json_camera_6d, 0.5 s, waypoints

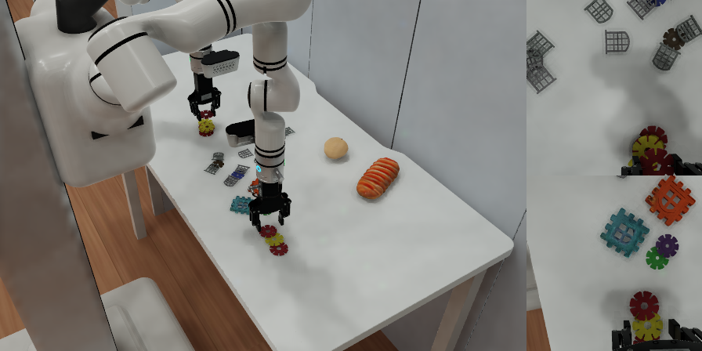R 15 102 1200, 1 75 66, 93 -24 26, 48. L -157 -170 1506, 0 75 66, -86 34 -39, 39. Camera 909, 0 -76 -65
{"right": {"position": [0.015, 0.102, 1.200], "rotation": [-0.355, -0.612, 0.707, 0.935, -0.238, 0.265], "gripper": 0.048}, "left": {"position": [-0.157, -0.170, 1.506], "rotation": [0.516, 0.563, -0.646, -0.857, 0.339, -0.389], "gripper": 0.039}}

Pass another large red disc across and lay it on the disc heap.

{"right": {"position": [0.011, 0.112, 1.227], "rotation": [-0.356, -0.613, 0.705, 0.935, -0.238, 0.264], "gripper": 0.049}, "left": {"position": [-0.157, -0.152, 1.520], "rotation": [0.516, 0.562, -0.647, -0.857, 0.338, -0.390], "gripper": 0.028}}
